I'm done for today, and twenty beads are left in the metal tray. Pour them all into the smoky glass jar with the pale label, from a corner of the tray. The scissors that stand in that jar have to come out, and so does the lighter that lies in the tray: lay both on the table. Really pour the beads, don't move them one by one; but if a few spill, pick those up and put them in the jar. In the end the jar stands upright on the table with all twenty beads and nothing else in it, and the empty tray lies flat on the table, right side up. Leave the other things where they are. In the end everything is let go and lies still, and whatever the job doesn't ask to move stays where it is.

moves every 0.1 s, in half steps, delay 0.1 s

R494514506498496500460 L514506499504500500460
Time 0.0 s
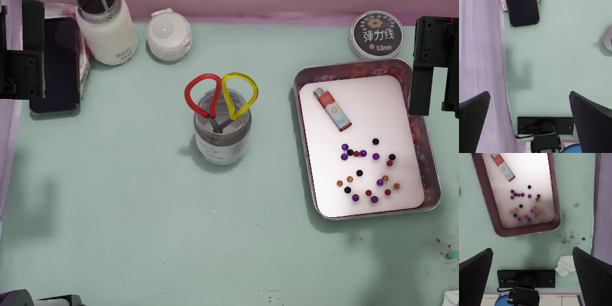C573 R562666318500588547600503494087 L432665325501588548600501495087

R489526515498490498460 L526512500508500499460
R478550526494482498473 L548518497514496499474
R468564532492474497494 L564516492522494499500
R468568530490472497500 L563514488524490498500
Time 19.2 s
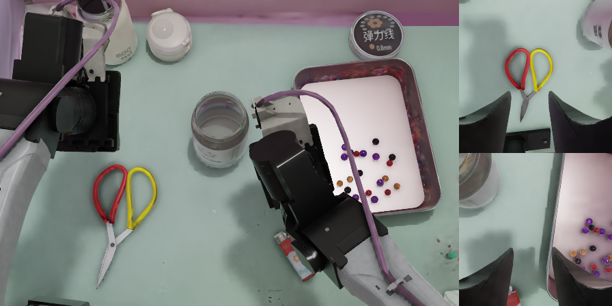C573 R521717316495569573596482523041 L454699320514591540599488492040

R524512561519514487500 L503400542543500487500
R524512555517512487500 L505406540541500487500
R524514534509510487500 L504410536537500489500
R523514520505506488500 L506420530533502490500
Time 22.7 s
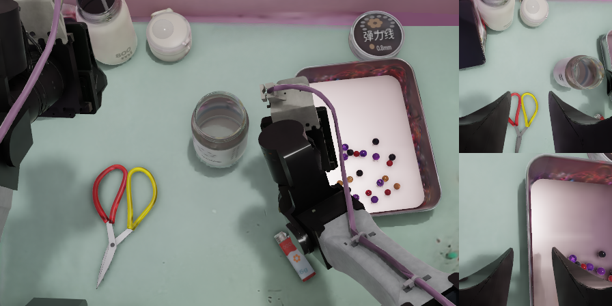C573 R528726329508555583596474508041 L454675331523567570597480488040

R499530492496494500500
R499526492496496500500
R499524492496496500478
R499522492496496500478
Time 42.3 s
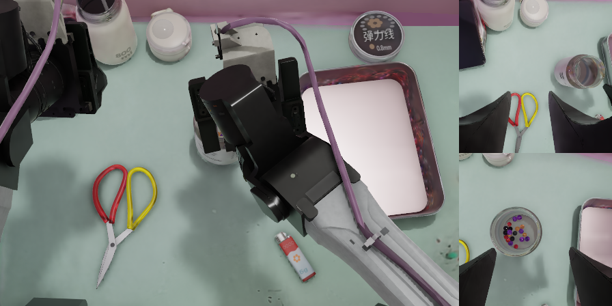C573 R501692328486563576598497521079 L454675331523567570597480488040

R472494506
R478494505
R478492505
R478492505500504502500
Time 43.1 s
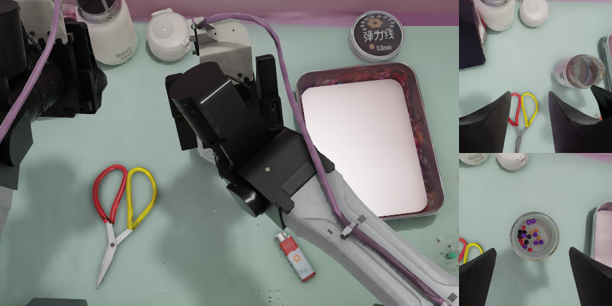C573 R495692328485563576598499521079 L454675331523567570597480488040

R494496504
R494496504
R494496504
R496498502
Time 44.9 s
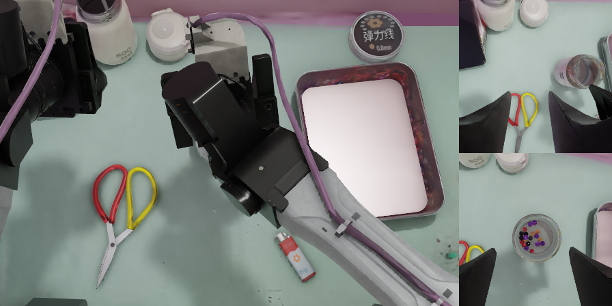C573 R495691329486563577598499519079 L454675331523567570597480488040

done
